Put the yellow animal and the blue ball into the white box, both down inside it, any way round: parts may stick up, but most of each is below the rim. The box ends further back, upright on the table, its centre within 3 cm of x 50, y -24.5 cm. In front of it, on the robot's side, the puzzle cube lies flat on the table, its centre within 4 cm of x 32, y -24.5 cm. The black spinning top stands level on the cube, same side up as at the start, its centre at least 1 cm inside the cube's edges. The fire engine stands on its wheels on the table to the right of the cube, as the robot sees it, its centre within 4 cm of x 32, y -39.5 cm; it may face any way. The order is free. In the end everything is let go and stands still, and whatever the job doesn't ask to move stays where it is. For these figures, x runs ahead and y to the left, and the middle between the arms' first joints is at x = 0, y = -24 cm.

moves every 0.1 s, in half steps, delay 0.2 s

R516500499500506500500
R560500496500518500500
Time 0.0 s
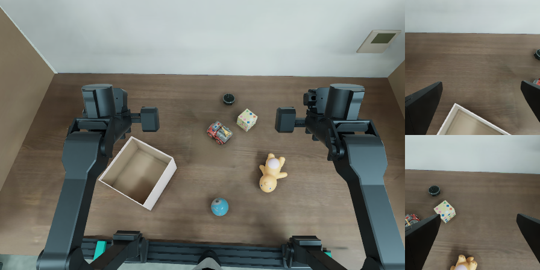C562 R567635339501565576600498500087 L445635341502568574600500497086

R606502489500534500500
R629500479500542500500
R620500472500538500500
R583498476500526500500
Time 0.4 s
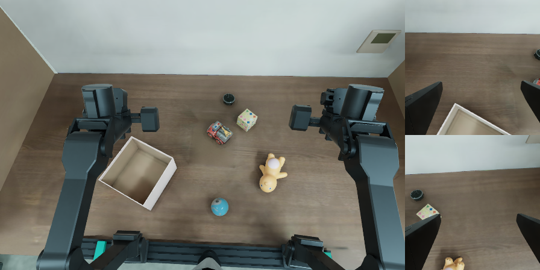C562 R581636337513565575599498484086 L445635341502568574600500497086

R533502490500512500500
hold
hold
hold
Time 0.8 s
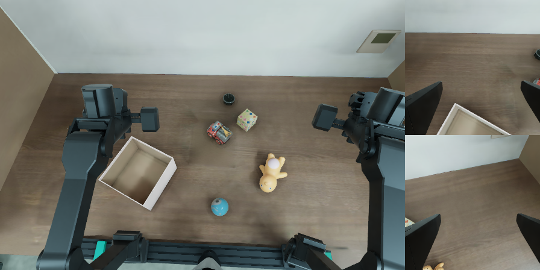C562 R595636334525565572595498469086 L445635341502568574600500497086

hold
L506502502
L525508510496504498500
L549514519494508496500
L576522525490510495500
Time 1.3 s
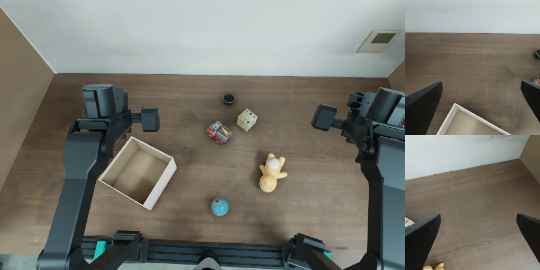C562 R595636334525565572595498469086 L447635342503568573600500496086

L602530525487512493500
L626538524486514493500
L647546516484516495500
L665552503484518497500
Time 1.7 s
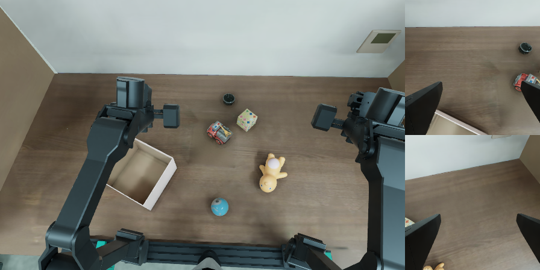C562 R595636334525565572595498469086 L463641346511573567599495489086

L677560484484518499500
L684568464484520501500
L685570444484520503500
L679574424486518505500
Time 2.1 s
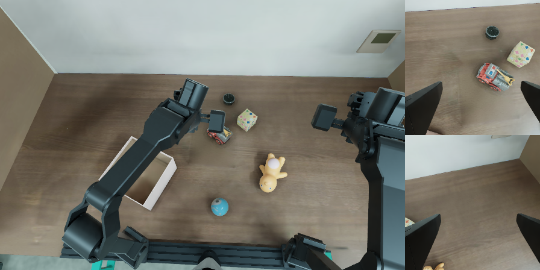C562 R595636334525565572595498469086 L497652345519580556597493477086

L668574409490516507500
L650572398492516507500
L629566395494516506500
L606560399496514506500
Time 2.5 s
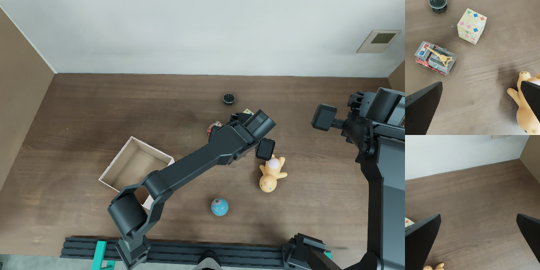C562 R595636334525565572595498469086 L532668329522586546594494465086

L580550411498510504500
L556536432500506502500
L531520460500504502500
L513506485
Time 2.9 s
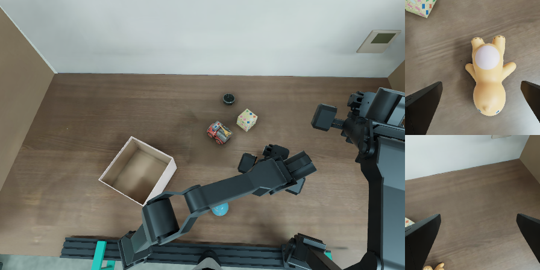C562 R595636334525565572595498469086 L551680310522588542590498457086

hold
hold
hold
hold
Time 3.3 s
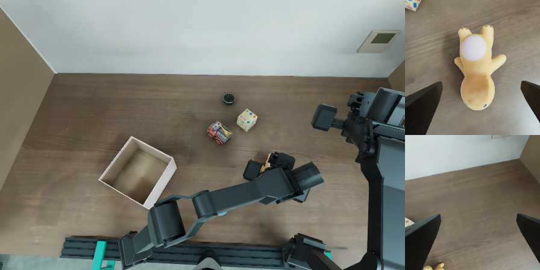C562 R595636334525565572595498469086 L554681306522588542590498456086

hold
L504522504
L509568515
L508606524
L503594518
L498544506
L500506500
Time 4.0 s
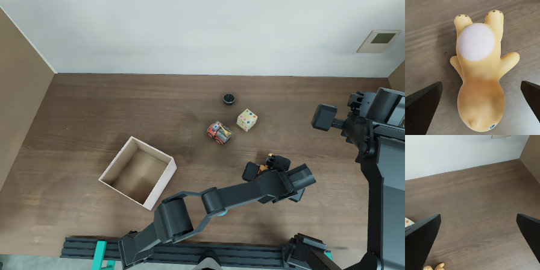C562 R595636334525565572595498469086 L555695309522588542590498457086

hold
hold
hold
hold
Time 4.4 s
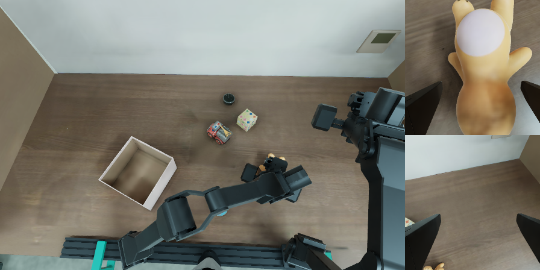C562 R595636334525565572595498469086 L555699310522588542590498457086

L500500502500500500460
L500500502500500500460
L500500500500500500460
L500500500500500500460
L498472498500500500460
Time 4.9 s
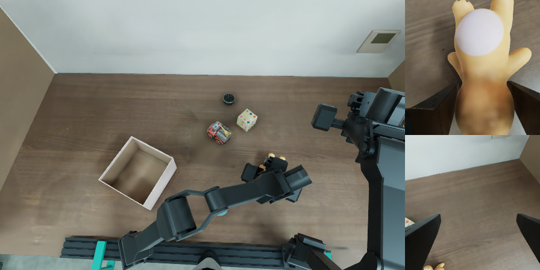C562 R595636334525565572595498469086 L555698310522588542590498457048

L498442498500500500460
L490422499500496500460
L480418501500490500460
L484452501500492500490
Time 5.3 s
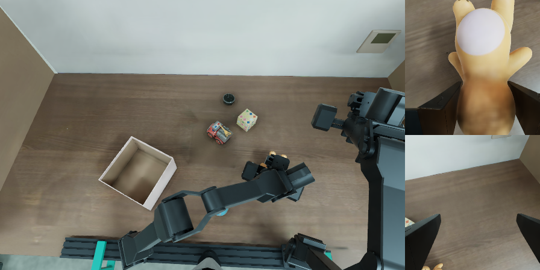C562 R595636334525565572595498469086 L554691310522588542590499457043

L494482502
hold
hold
hold
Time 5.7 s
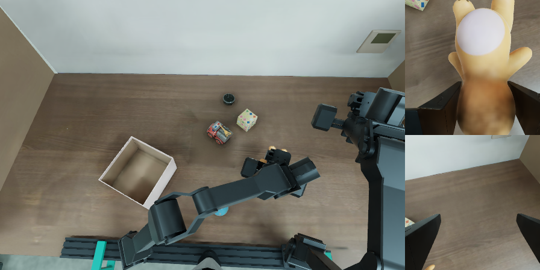C562 R595636334525565572595498469086 L552683310520588543592498461043

hold
L489498509498498500490
L458488531498488500490
L412476562496472500490
L367464583494460500490
L327458588492450501490
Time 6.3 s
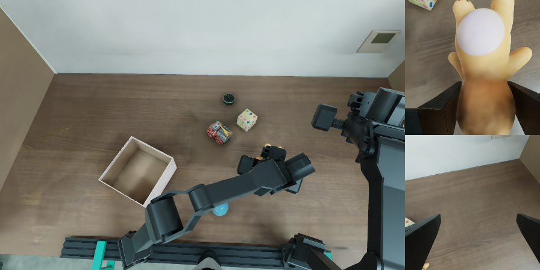C562 R595636334525565572595498469086 L544681316516589543595498468043

L297456576490442501490
L275458555490436499490
L267464525490432499490
L271470495490432499490
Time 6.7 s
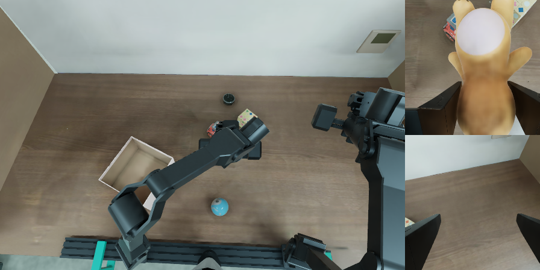C562 R595636334525565572595498469086 L511673330501591542600498501043

L289478466490434499490
L314486446492438497490
L347492436492444497490
L379496436494454496490
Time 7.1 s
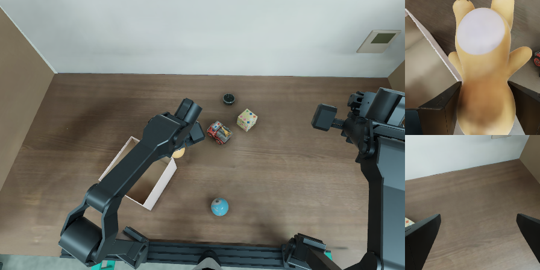C562 R595636334525565572595498469086 L467666327484593532588498547043

L416498445496466496490
L454500465498480498490
L483500485500492500490
hold
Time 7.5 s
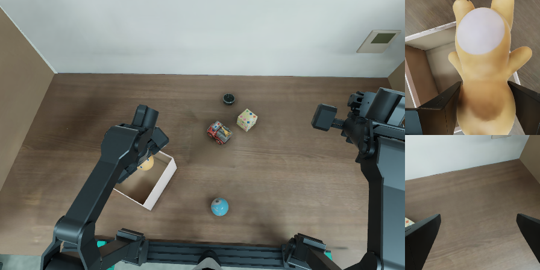C562 R595636334525565572595498469086 L445665316478595523571499570043

hold
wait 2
L502512504
L503546510
L503584514
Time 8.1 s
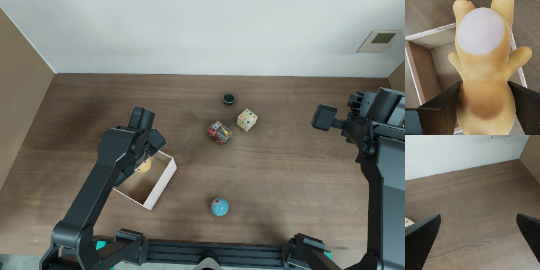C562 R595636334525565572595498469086 L444665315478595523570499572043

L503610510
L502616500
L499598492500498500490
L499564490
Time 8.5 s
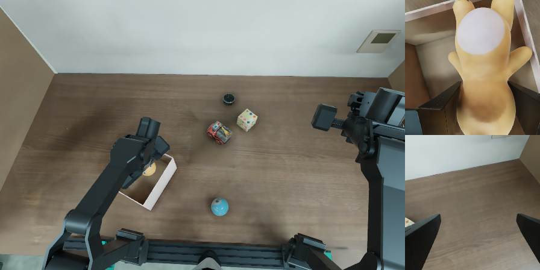C562 R595636334525565572595498469086 L445682316478595523570499572043

L498526496
L498506500
L500500500
hold
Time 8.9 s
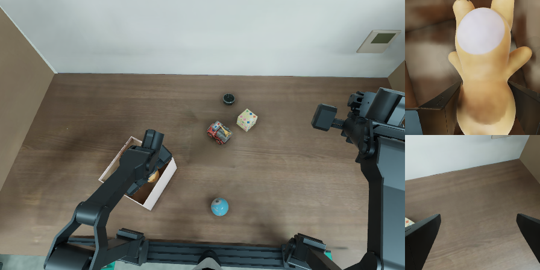C562 R595636334525565572595498469086 L444693315478595523569499572043

hold
L500500500500500500540
L500500500500500500540
L490472501502504502539
L476442500504508506518
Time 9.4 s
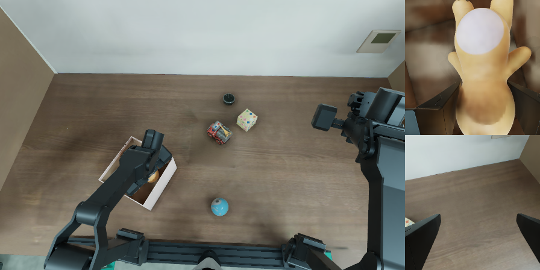C562 R595636334525565572595498469086 L444693315478595523569499572056

L454418501511516511500
L438408500517522515500
L434412500519524517500
L440420500517522515500
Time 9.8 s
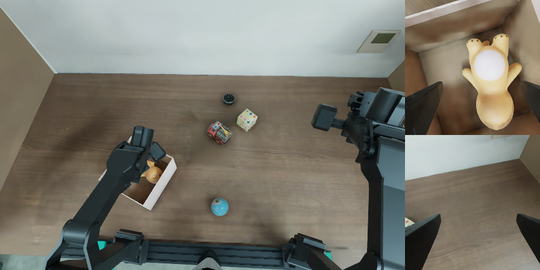C562 R595636334525565572595498469086 L438682315475592530574498567085

L466454500511512507500
L490484501504504502500
hold
hold
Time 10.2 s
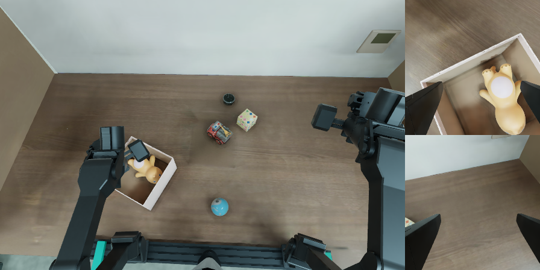C562 R595636334525565572595498469086 L429669315473587541582499557085

hold
hold
R493504509496494500500
R466520532490480499500
R428542563480462497500
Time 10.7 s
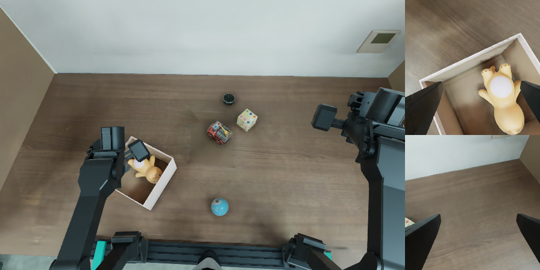C562 R595636334524565572595498469086 L429669315473587541582498557085

R385566584472446496500
R349584588468434496500
R321602578464424494500
R299612559463420492500
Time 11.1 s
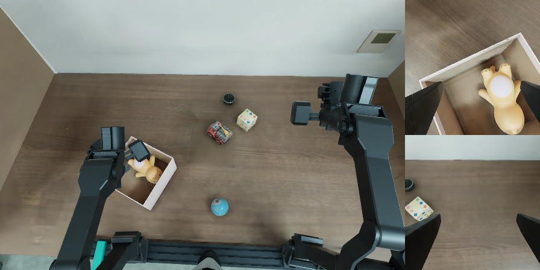C562 R578645346506575565600494498086 L429669315473587541582498557085

R294618534465422490500
R304616509469426490500
R331604487473436492500
R372582478482452493500
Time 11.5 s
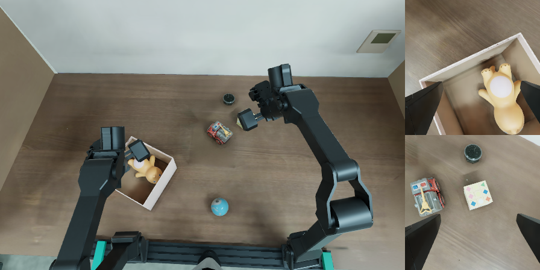C562 R534671355479591536582497557086 L429669315473587541582498557085

R423550483490470495500
R469520492496488498500
R496504500
hold
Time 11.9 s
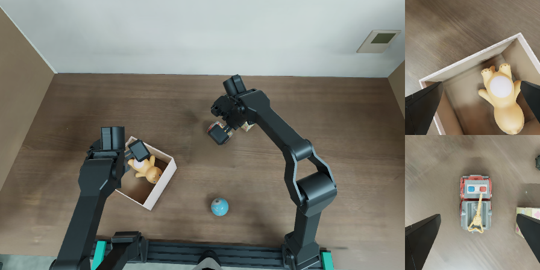C562 R516682352475594522567501574086 L429669315473587541582498557085

hold
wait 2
R492522507
R483568521500502500500
R474606530500504500500
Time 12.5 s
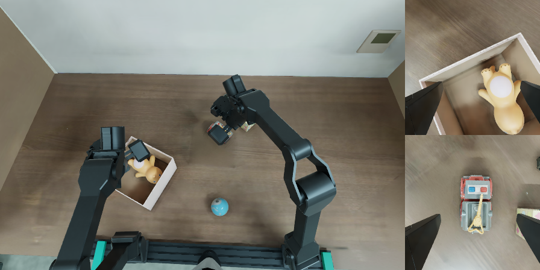C562 R516683352474594522567501575086 L429669315473587541582498557085

R479596521
R491546509
R498508502
hold
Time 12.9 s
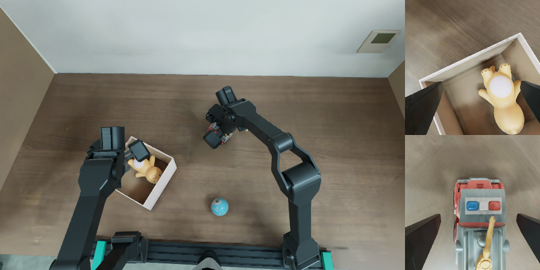C562 R512700356475594522568501573086 L429669315473587541582498557085

hold
hold
R500498500500500500460
R500500500500500500460
R500500500500500500460
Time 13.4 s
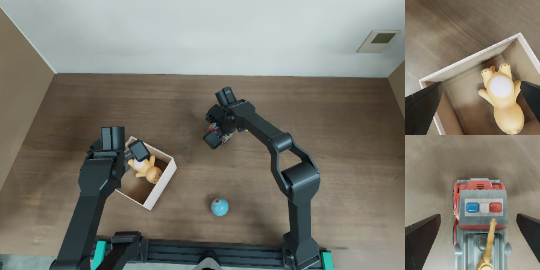C562 R512700356475594522568501573079 L429669315473587541582498557085

R500500500500500500460
R508478493500496500460
R517458485500492500460
R532450472500486500460
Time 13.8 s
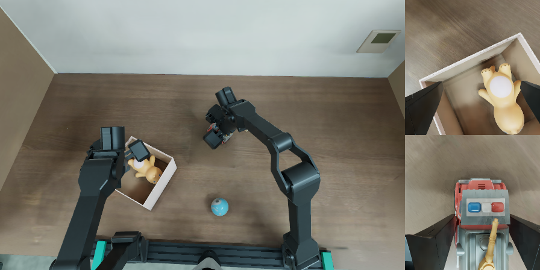C562 R513699355475594522568501573052 L429669315473587541582498557085

R542454463500480498490
R528474476500486498490
R509492491
hold
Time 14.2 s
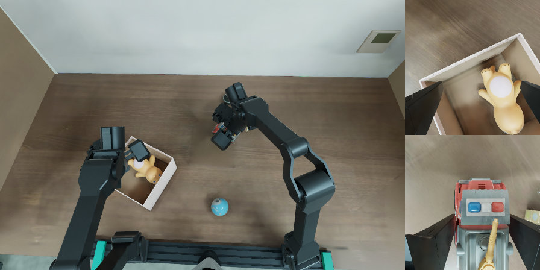C562 R519691351473594519560501580052 L429669315473587541582498557085

hold
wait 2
R508502495
R529508484500496500490
R556518466500494498490
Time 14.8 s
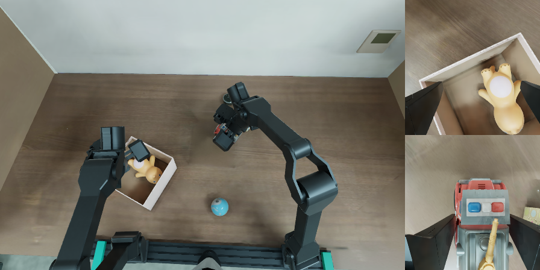C562 R519690350473594519559501581052 L429669315473587541582498557085

R577524451500490498490
R582528438500490498490
R580532431500490500490
R567532429500490500490
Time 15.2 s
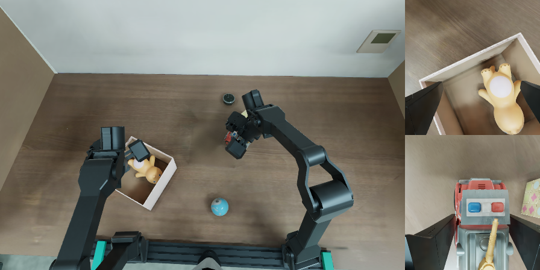C562 R531694342473595517556501583052 L429669315473587541582498557085

R550526439500492500490
R529516460
R513508483
hold
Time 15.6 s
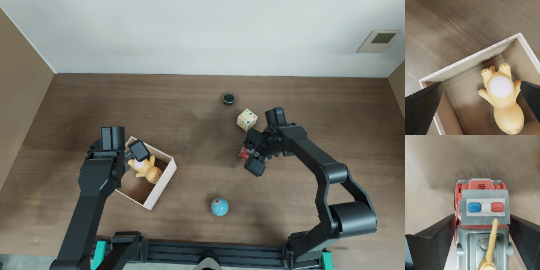C562 R544699330471595515551501586052 L429669315473587541582498557085

hold
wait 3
R500504500
R500506502500498500490
R500508502
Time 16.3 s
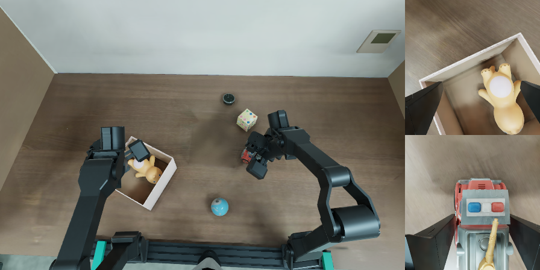C562 R545699328471594516551501586052 L429669315473587541582498557085

R500510500
R500506500
R500504500
R500500500
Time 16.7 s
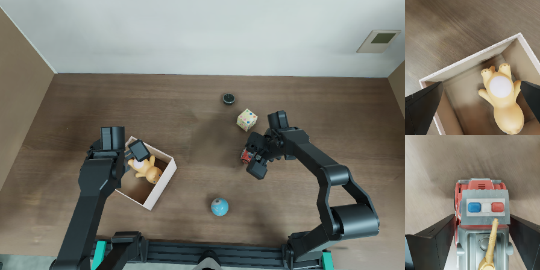C562 R545700329471594516550501587052 L429669315473587541582498557085

hold
hold
hold
hold
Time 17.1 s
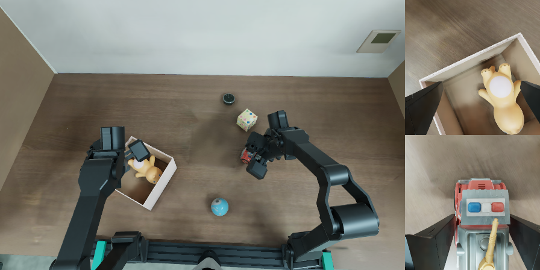C562 R545700329471594516550501587052 L429669315473587541582498557085

R500500500502500500535
R500500500502500500535
R504472498500500500532
R510440493500500500511
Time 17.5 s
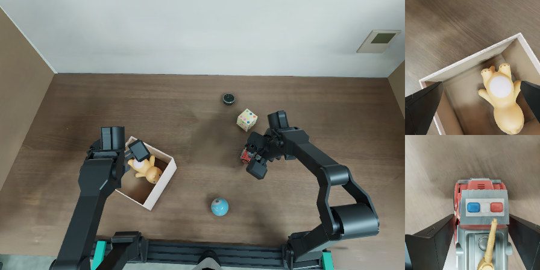C562 R545700329471594516550501587064 L429669315473587541582498557085

R509414519502508500500
R505408544500518500500
R500416566502524502500
R499436568500524502500
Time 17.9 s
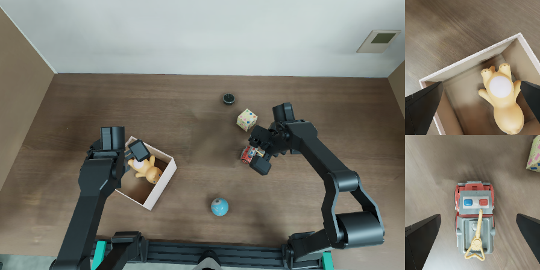C562 R546688331471594517553501585086 L429669315473587541582498557085

R497466542500514500500
R499488514
hold
hold
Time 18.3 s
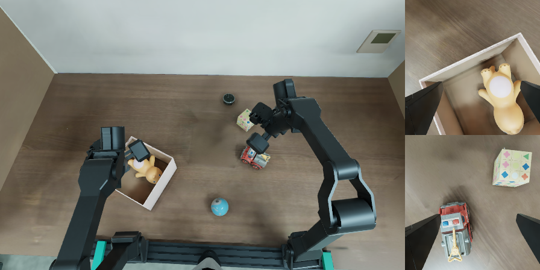C562 R545678342474594521564501577086 L429669315473587541582498557085

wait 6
R499502512
R497508542500504500500
R495520578500510500500
R495530599500512500500
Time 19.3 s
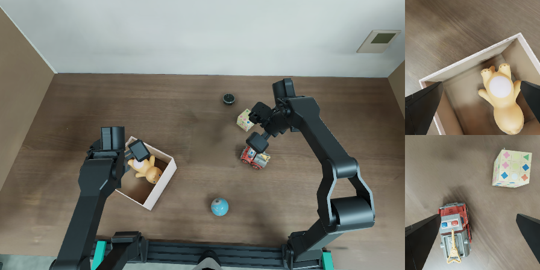C562 R545678344474594521564501577086 L429669315473587541582498557085

R495538603500514502500
R496538586500512502500
R496528556500508500500
R500512524
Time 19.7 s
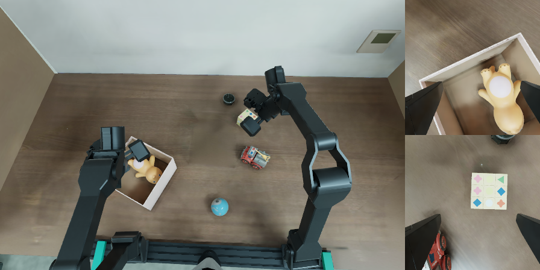C562 R544685362475594523569501572086 L429669315473587541582498557085

R500502506
hold
hold
hold
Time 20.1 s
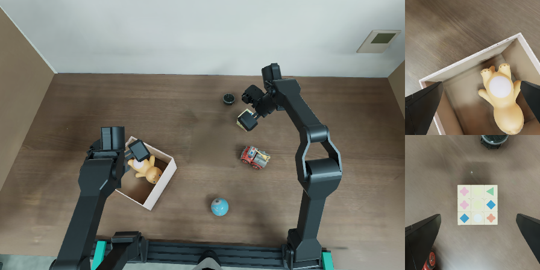C562 R544688367476594523571501570086 L429669315473587541582498557085

R493528509
R481578523
R480592525
R489554513
R498512502
hold
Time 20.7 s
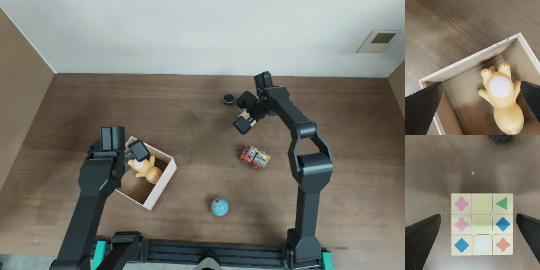C562 R541701370476594523571501570086 L429669315473587541582498557085

hold
hold
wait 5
R500500500500500500460
R502500502500500500460
